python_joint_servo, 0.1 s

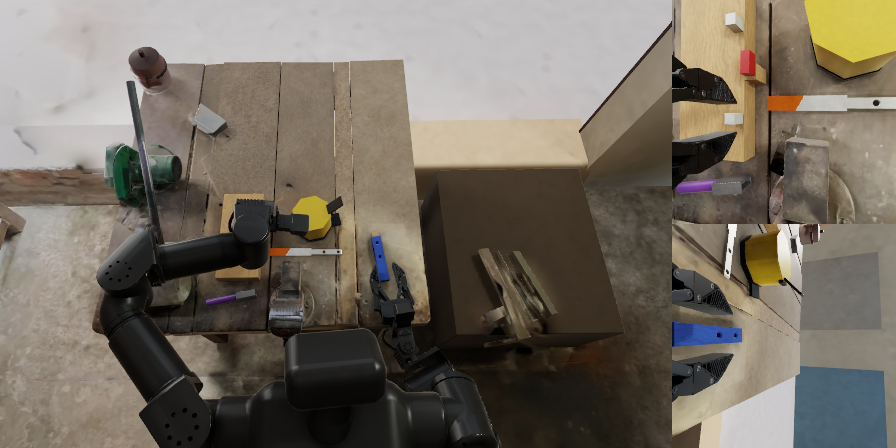R joints 34 -23 16 -130 -10 6 -18, 395 -152 100, 97 14 -21, 14 -99 0, 47. L joints -94 42 -102 -115 -1 74 -81, 447 210 128, 0 17 -99, -100 -1 0, 33. Camera 17 -13 1265, 41 0 -91, -1 -100 0
right.servo_j([0.592, -0.403, 0.281, -2.264, -0.176, 0.098, -0.308])
right.gripper.move(0.047)
left.servo_j([-1.641, 0.732, -1.787, -2.004, -0.019, 1.300, -1.414])
left.gripper.move(0.033)

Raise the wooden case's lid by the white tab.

right.gripper.move(0.046)
left.servo_j([-1.616, 0.736, -1.787, -2.004, -0.022, 1.297, -1.388])
left.gripper.move(0.032)
